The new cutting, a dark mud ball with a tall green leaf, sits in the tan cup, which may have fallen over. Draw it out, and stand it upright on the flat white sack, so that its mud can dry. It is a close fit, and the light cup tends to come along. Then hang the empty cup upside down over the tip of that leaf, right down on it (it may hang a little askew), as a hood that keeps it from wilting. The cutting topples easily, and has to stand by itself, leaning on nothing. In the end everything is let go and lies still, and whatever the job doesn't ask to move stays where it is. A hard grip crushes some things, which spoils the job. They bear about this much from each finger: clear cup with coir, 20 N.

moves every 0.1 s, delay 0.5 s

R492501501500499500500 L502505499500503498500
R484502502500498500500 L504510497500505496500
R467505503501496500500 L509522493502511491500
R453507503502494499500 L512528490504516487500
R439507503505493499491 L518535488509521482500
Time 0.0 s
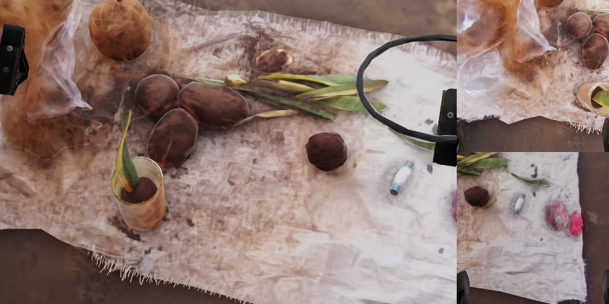C559 R570640333510589545598499481098 L439640358508588547598501482098

R433506504507494499491 L524536491515526479500
R430507505509495501484 L528538493521528477500
R430507508510497502488 L529535495526529477500
R431507510511500504483 L530532497532528477500
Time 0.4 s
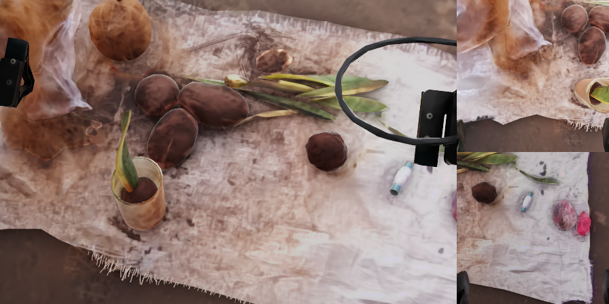C559 R563642334507589544599499487098 L439646356514589544597496478098

R430505512512502506489 L529530498537527477500
R429505513513505508483 L528529499542526478500
R427507515512507509488 L526527499545525478500
R425507516512510511493 L523521499547522480500
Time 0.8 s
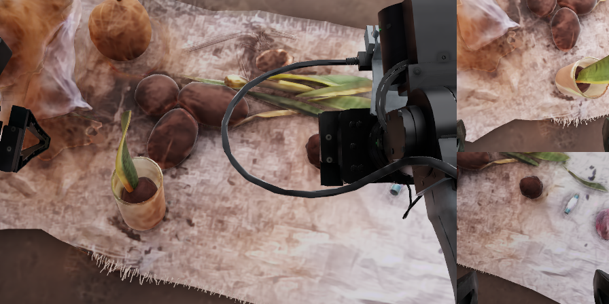C559 R538646335499588548600499504082 L443664349539581543589478461098

R424506516513512513500 L520517497548520481500
R431505514513514515500 L516508496546516485500
R437502513512514515500 L512501496544513488500
R454498513511513514500 L507492498537510492500
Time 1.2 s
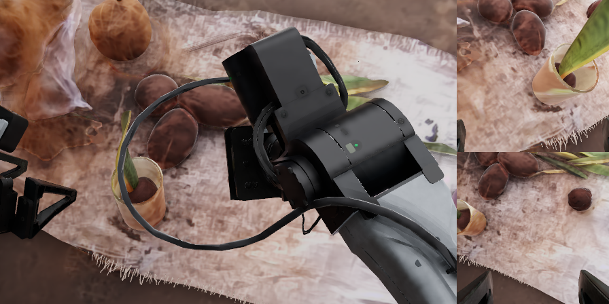C559 R512649335491584554599502513061 L450683345566558548572469438098

R466495512509512512500 L504489499530507494500
R481489511508509509500 L501486500522505496500
R490486509507507507500 L501488498514503496500
R495487507506505505500 L501489498508502496500
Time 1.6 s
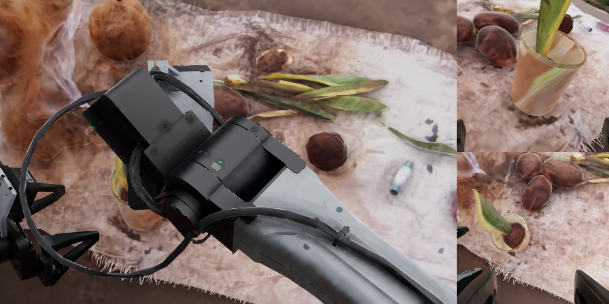C559 R488654338486578560599510510057 L456696341583526550555477420098

R497489506505504503500 L501491497505501496500
R497490505504503502500 L501493496502501495500
R497490504504502502500 L501494496502501495500
R497492503503501501500 L502495497501501496500
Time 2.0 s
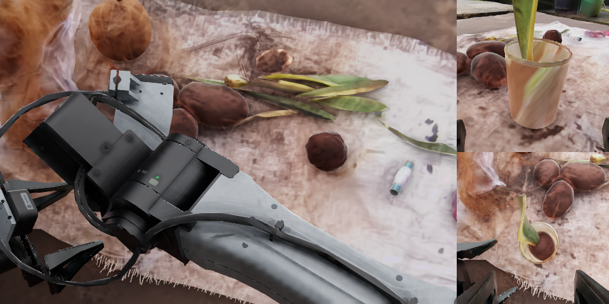C559 R478657339485574565599517503057 L458697342587511549549496413098

R499496502 L502497497499501497500
L501499498
hold
hold
